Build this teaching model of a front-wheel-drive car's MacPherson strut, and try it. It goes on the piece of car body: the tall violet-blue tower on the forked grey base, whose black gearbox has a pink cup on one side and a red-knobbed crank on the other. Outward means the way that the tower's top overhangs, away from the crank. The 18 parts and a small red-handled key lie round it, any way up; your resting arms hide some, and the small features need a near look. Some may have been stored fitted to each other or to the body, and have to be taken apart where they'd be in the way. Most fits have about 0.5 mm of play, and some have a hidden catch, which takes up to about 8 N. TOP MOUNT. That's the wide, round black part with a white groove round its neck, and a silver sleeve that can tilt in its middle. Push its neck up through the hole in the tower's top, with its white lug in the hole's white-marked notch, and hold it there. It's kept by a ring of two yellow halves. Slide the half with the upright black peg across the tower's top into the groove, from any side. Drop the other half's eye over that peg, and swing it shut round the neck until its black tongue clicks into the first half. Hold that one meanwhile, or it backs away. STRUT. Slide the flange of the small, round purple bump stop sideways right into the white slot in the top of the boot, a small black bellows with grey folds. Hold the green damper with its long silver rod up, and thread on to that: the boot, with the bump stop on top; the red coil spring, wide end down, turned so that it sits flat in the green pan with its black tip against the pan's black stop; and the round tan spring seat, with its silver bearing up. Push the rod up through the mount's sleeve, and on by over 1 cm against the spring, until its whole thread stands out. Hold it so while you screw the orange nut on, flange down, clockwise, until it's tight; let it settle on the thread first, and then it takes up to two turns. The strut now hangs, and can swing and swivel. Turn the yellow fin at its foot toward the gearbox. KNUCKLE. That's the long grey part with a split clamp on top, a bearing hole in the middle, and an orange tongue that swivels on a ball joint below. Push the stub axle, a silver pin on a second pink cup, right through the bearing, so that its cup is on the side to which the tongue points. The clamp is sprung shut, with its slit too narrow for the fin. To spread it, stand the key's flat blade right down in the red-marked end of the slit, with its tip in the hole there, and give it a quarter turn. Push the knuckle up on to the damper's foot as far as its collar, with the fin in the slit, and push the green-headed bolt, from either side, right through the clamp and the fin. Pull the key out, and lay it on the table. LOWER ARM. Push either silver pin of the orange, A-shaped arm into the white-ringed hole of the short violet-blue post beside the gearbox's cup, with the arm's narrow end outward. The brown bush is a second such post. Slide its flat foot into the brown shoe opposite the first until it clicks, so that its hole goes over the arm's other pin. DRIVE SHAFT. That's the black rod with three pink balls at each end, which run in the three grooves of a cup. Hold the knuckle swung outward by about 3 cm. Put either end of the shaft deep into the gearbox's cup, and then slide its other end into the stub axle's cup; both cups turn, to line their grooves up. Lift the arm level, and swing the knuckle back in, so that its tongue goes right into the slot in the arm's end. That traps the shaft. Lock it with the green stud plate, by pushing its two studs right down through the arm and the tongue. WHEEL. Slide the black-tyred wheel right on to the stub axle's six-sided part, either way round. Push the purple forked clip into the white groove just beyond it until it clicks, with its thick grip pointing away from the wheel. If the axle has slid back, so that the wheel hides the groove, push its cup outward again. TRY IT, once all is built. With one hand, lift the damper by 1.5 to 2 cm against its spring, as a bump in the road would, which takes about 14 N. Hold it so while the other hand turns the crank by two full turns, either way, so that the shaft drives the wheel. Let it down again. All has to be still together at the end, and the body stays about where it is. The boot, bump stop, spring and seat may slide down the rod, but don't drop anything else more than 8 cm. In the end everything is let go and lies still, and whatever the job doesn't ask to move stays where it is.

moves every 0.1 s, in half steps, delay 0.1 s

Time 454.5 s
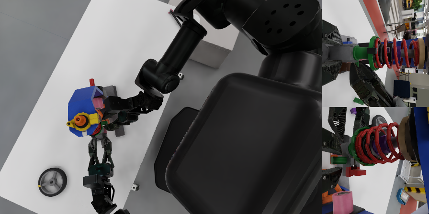C580 R440706269424561477479511597026e540629345 L437709258482530594598502518026e502645147

R537474516501502502500
R545468519
R534476520502502515500
R514484522502502529500
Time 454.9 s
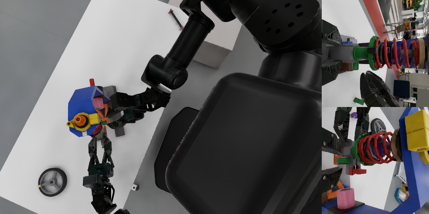C580 R445699272421557478479509597026e545627348 L437709258482530594598502518026e502645147

R514504517501500527500
R507510517502502524500
R507512512501502513500
R507510508501500513500
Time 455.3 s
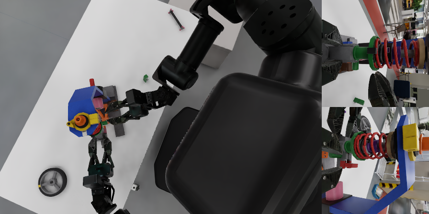C580 R445696275411540479478504598026e551629348 L437709258482530594598502518026e502645147

R500500512500500521500
R503510510502502515500
R504510507501502513500
R501504506500502516500
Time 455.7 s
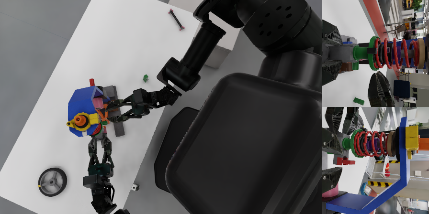C580 R445695277406528479478501598026e553632345 L437709258482530594598502518026e502645147

R504510507502500508500
R504510503
hold
R501504502
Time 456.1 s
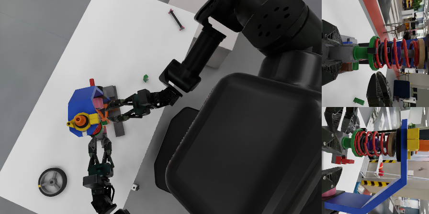C580 R445695277405523479478499598026e553634344 L437709258482530594598502518026e502645147

R501504502
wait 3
R487506501496494497500
R472510499494486497500
R474502507496492500500
R476500506
R477504497498498501500
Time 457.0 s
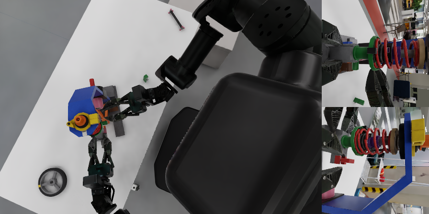C580 R441697277407524472472502596026e551634343 L437709258482530594598502518026e502645147

R476502495
R478500498
R482500496500498500500
R486500499
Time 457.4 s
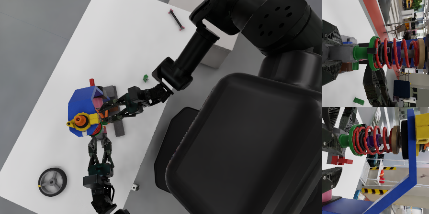C580 R438698276407523471471503596026e549635342 L437709258482530594598502518026e502645147

R485500502
R486502499
R486502499
R491500500
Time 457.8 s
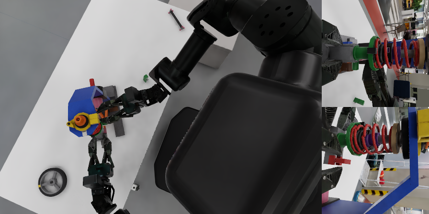C580 R435699275407523470470503595026e547635341 L437709258482530594598502518026e502645147

R497500502
R497500502500500500474
R497498502500500500474
R497498502500502500483
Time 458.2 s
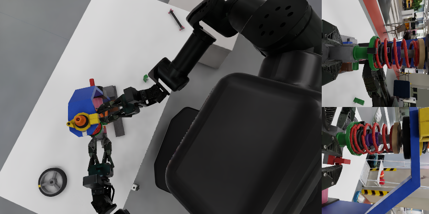C580 R435699275407523470470503595014e547636341 L437709258482530594598502518026e502645147

R497498504500502500490
R499498503498500501490
R499498503498500501490
hold
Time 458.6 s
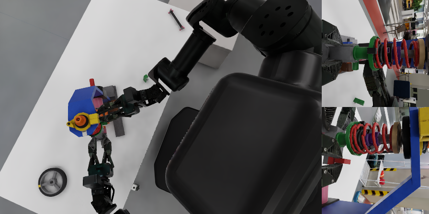C580 R435699275407523470470503595010e547636341 L437709257482530594598502519026e502645147

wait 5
R498496501
R498494501
R498490501
R499488503
R499488503
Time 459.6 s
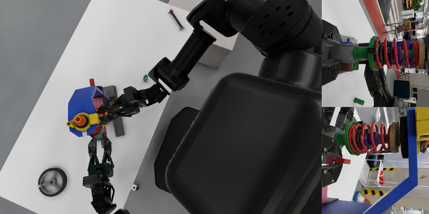C580 R435698275407523470470504595010e547635341 L437709258482530594598502518026e502645147

R499488503
R497490504
R498492508
R499496510
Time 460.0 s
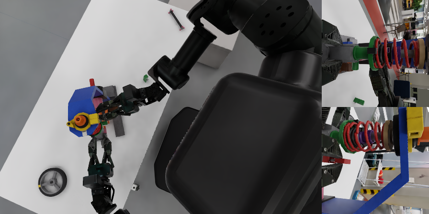C580 R434695277407522471471503596010e547634342 L437709258482530594598502518026e502645147

R502502508
R503502505
R503502505
R503500505
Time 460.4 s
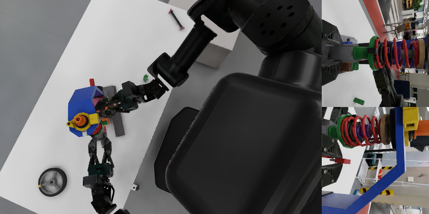C580 R433695279407522471471503596010e547633343 L437709258482530594598502518026e502645147

hold
R503504498
R504506495
R504506495
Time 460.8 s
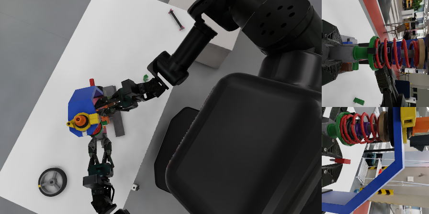C580 R433694280407522471471503596010e548633344 L437709258482530594598502518026e502645147

R504506495
R504506495
R504506495
R503506498
R503504498
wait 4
R515500503
R531500506
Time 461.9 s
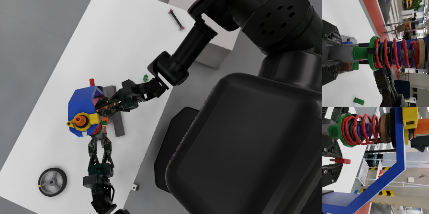C580 R434695280407523470470503595010e548632344 L437709258482530594598502518026e502645147

R553506509500502496490
R568510510500504491490
R547508506501502493490
R533516507500506484490
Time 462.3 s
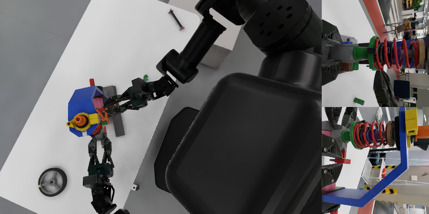C580 R444696282408526472472504596010e553630348 L437709258482530594598502518026e502645147

R531522510501512472490
R533524509503512469490
R528520510501512470490
R527520508501514470490
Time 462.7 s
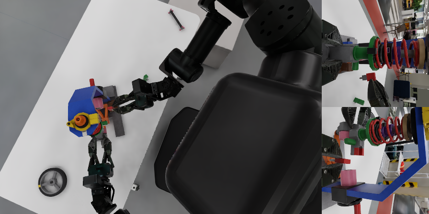C580 R451702285413545480481507598010e556626351 L437709258482530594598502518026e502645147

R525520509503514469490
R523518508501512470490
R520516512501512470491
R520518512501514470491
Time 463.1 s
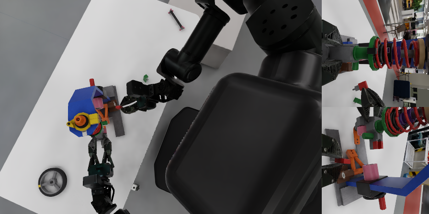C580 R458709287426567489494509599010e554624352 L437709258482530594598502518026e502645147

R518516508502514471491e485506494
R521520504502512471491e482510492
R524522505501514470491
R523524508501514470491
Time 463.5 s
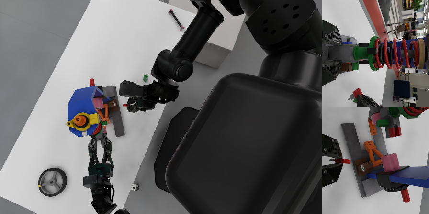C580 R465715290444583498506507600010e550624351 L437709258482530594598502518026e502645147

R515520510501514470491
R518522513501514470491
R516522512502514471491
R520524512503514469491
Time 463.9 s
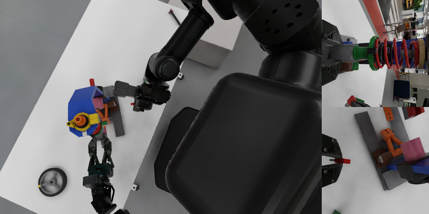C580 R472721292466594504518503598010e544626349 L437709258482530594598502518026e502645147

R518522508502512471491
R506512506502508483491
R505510504501506486491
R509512504501506486491
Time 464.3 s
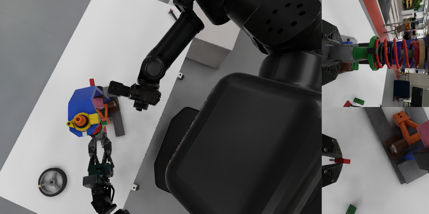C580 R476725294485599507525497597010e538627346 L437709258482530594598502518026e502645147

R506512506502506487491
R506510503500506488491
R501506502500504491491
R502504503501504493491
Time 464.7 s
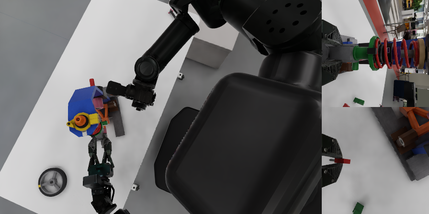C580 R479728295495600508529494596010e536628344 L437709258482530594598502518026e502645147

R504506503501506490491
R505508502500506488491
R500504500501502493491
hold
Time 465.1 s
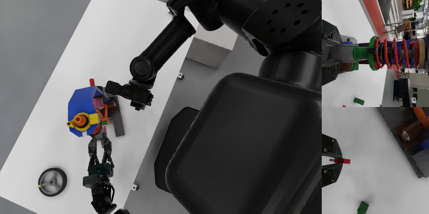C580 R481729296502600508531491595010e533629343 L437709258482530594598502518026e502645147

hold
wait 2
R499512498501500502491
R497522499
R503520498
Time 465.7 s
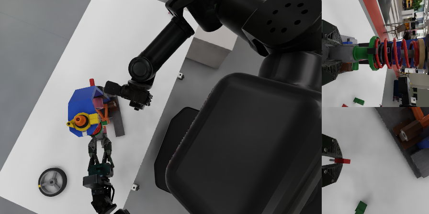C580 R480731296502600509531491595010e533629342 L437709258482530594598502518026e502645147

R503516498
R501516497501502502491
R503518496
R504518495
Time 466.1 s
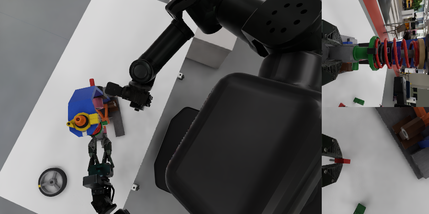C580 R479734296501600510532491594010e532630341 L437709258482530594598502518026e502645147

R503516498
R502514499
R502512499
R502508499
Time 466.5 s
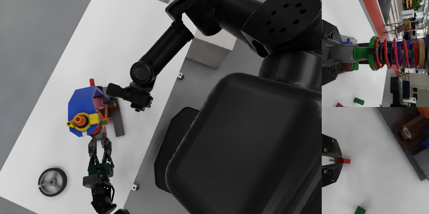C580 R479736296501600510532491594010e532631340 L437709258482530594598502518026e502645147

R503506498
R503506498
R503506498e495494503
R503506498e495494503
R503506498
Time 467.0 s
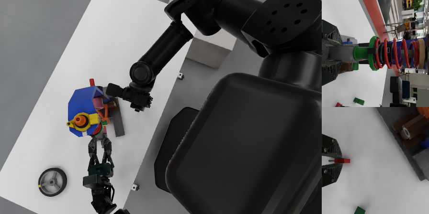C580 R479736296501600510532490594009e531630340 L437709258482530594598502518026e502645147

R503506498
R505506497
R505506497
R505506497
R505506497
R505506497
R505506497
R502502499
R497500499
R499500498500500500516
R500500500501500502516
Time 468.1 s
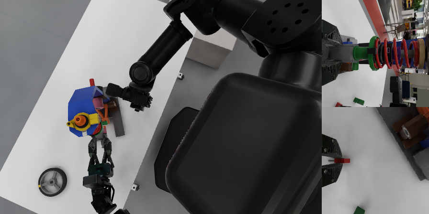C580 R479736296501600510532490594010e531630340 L437709258482530594598502518026e502645147

R500500500500500500514
R503502501500500500506
hold
hold
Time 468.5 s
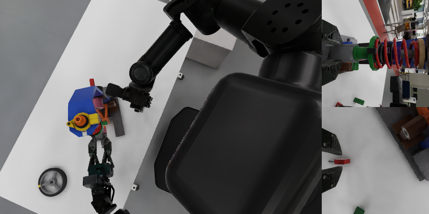C580 R479736296501600510532490594024e531630340 L437709258482530594598502518026e502645147

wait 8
R499484498
R498470497
R497448502500502500500
R497432511503504501500
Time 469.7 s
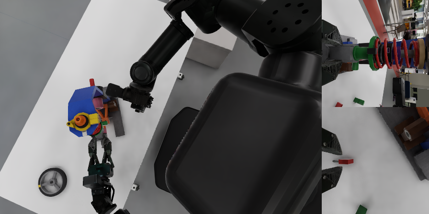C580 R480733295502599510532490594024e532629341 L437709258482530594598502518026e502645147

R504456539505506502500
R511486560507510501500
R518498574509512500500
R519498572508510498500e520472528
